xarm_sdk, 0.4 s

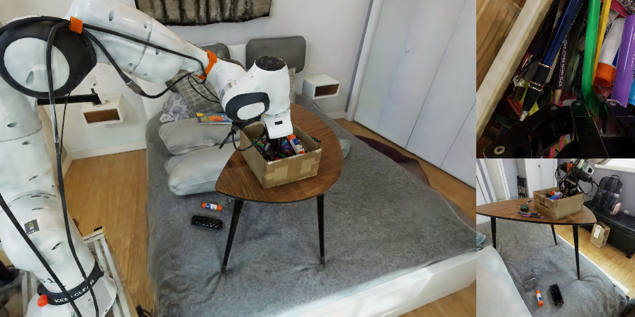R 655 -34 69, 31 16 -94, 91 26 34, 8. Camera 138 -533 552, 47 66 -58, 81 -58 -1
arm.set_servo_cartesian([654.6, -33.7, 69.2, 160.1, -3.6, 107.1])
arm.set_gripper_position(80)

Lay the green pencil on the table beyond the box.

arm.set_servo_cartesian([668.0, -39.1, 116.3, 166.9, -2.7, 102.4])
arm.set_gripper_position(2)
